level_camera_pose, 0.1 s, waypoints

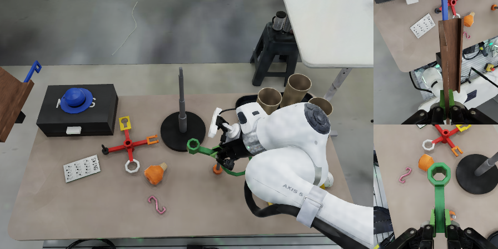R 80 738 373, -50 84 21, 29 -6 95, 16. L -516 511 428, 40 87 -30, 90 -44 -8, 6. Camera 982, -1 84 54, 100 1 0
R520685343450584521529494595016 L371628357540587470590456492006

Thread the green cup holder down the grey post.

R516667351455584531549494587000 L371627357540587470590456492000
